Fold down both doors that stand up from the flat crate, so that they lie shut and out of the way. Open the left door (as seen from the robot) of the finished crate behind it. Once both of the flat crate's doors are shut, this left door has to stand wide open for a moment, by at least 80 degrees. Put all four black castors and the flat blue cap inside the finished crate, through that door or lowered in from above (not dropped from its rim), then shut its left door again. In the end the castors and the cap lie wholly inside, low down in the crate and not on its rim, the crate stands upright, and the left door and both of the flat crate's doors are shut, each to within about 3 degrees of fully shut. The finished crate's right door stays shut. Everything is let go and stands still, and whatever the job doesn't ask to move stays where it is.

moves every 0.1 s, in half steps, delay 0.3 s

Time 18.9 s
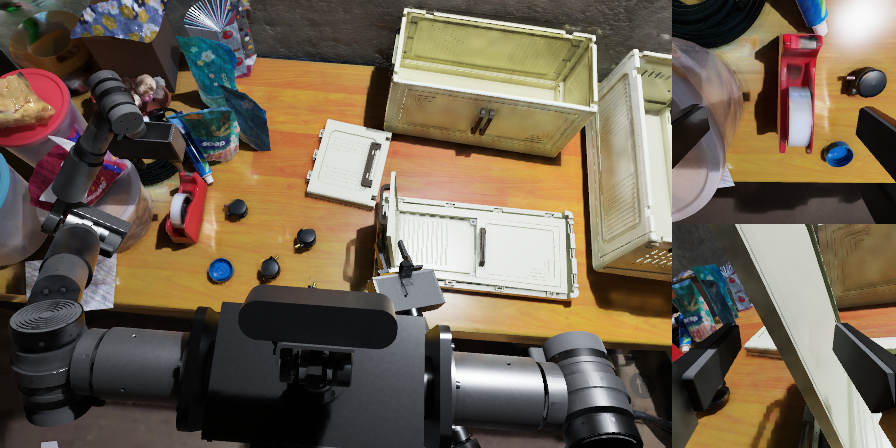C569 R530771339475511596594528522052e584764192 L399762380501600499600499492080e360740339

R512504505500504504500
R521510498497504508500
R522512496495502509500e520500495
R524512495495504509500
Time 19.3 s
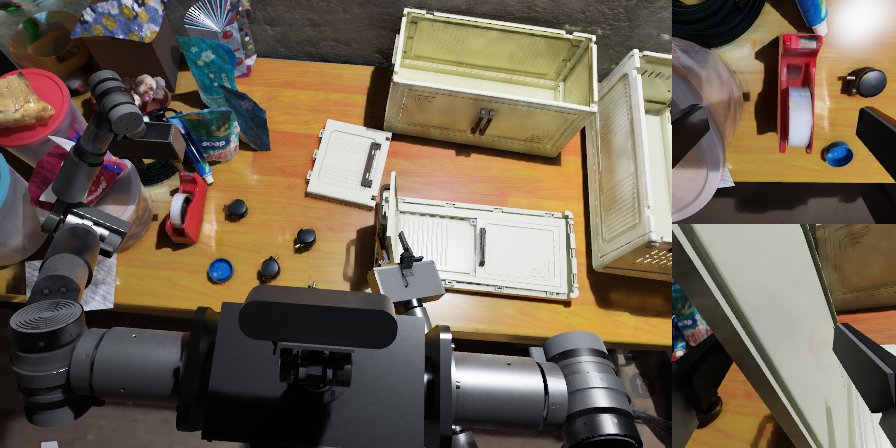C569 R531771344476510596594529521052e578765195 L399762380501600499600499492080e360740339

R524512495495504509500
R524512495495504509500
R521510497496504506500
R521510497497504508500e530504501
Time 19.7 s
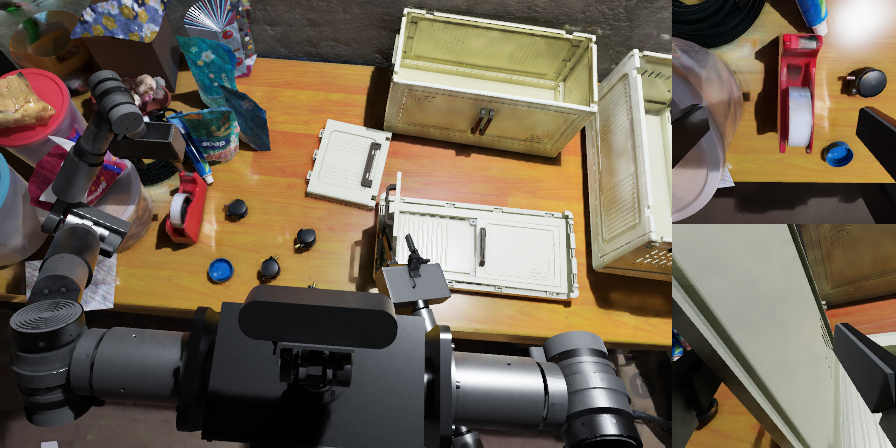C569 R536774344477512597592536517052e583766195 L399762380501600499600499492080e360740339

R524510495498504510500e538504504
R521512494497502508500
R524514495497504508500
R525514497495506509500
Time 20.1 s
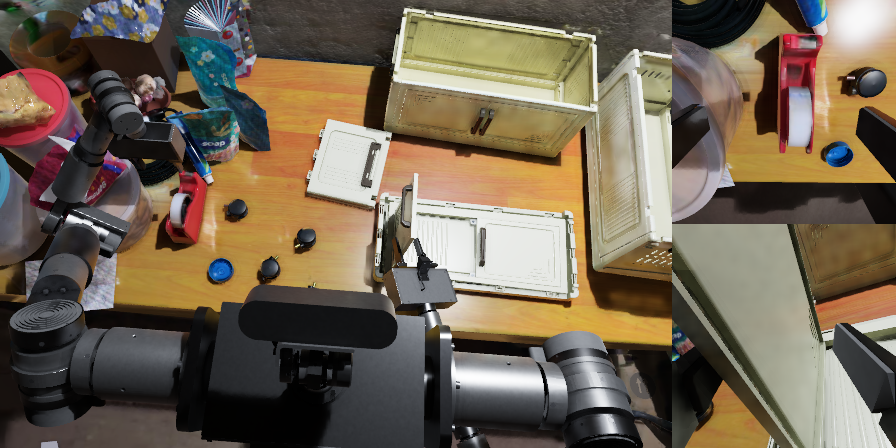C569 R541776343480513597590543512052e587766194 L399762380501600499600499492080e360740339

R522512496495504509500
R521508497497504508500e525500501
R520510495496502506500
R522512496497502508500
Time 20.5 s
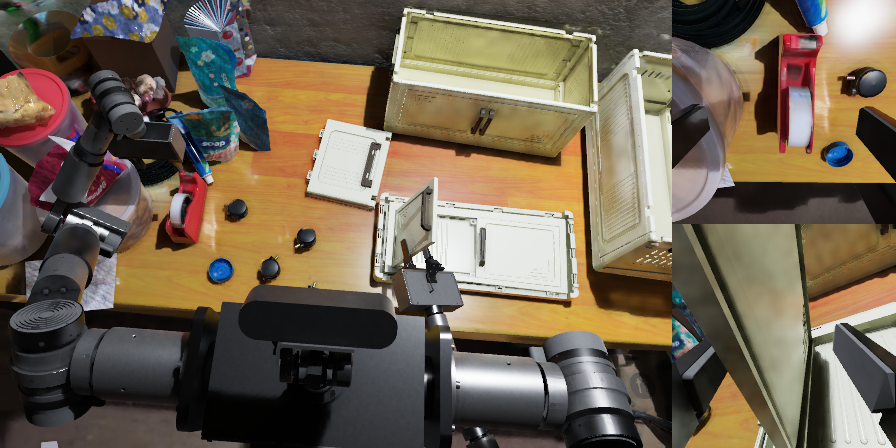C569 R546778342482514597587548509052e592766194 L399762380501600499600499492080e360740339

R525512497497504508500
R524512495495504509500
R524512495496504511500
R524512495497504508500
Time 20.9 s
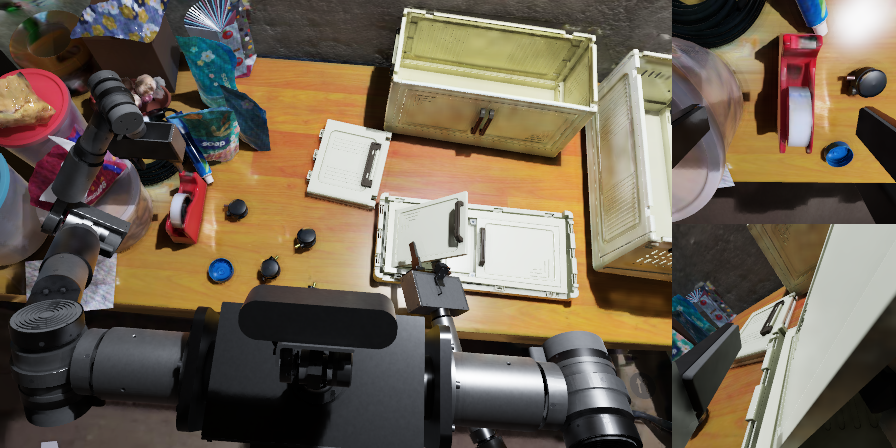C569 R551781341484515598584555505052e597765194 L399762380501600499600499492080e360740339

R519508497496502506500
R519510497497504508500
R524512495497506508500
R524512495495502509500
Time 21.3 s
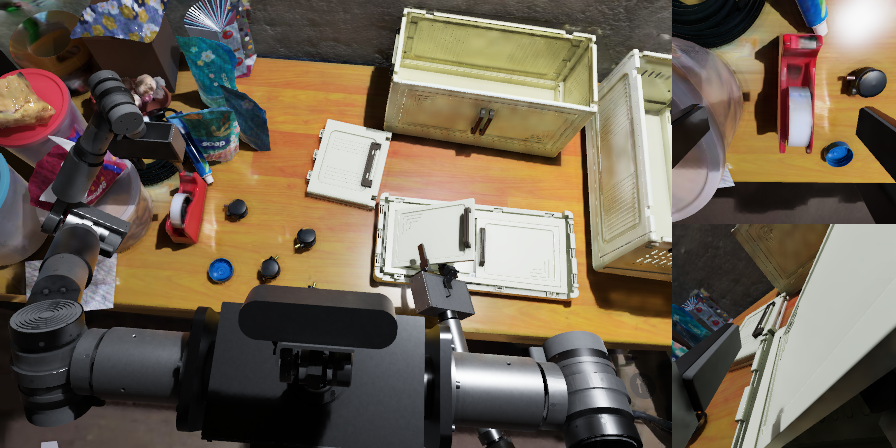C569 R557784340486517598579561500052e603764194 L399762380501600499600499492080e360740339

R524512495496504511500
R527512496497506508500
R524512495495504509500
R520510495496502506500
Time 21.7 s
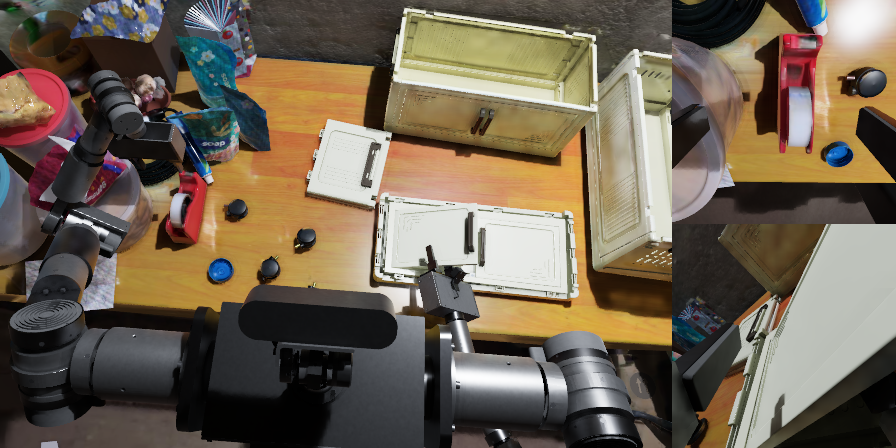C569 R562785339488519598574567496052e607763194 L399762380501600499600499492080e360740339

R521510497496502506500
R523512497495504509500
R524512495495504509500
R524512495496504511500
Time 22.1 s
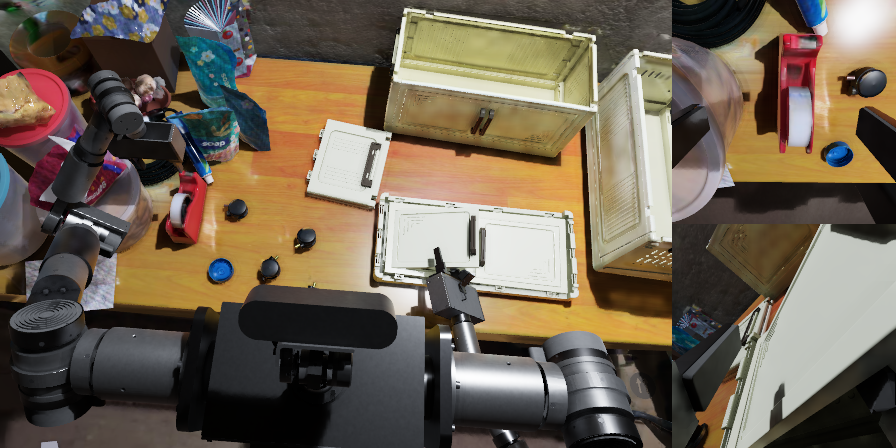C569 R566788338490521597570571492052e611762193 L399762380501600499600499492080e360740339

R527512496497504508500
R524512495497504508500
R520510495497504508500
R509504487
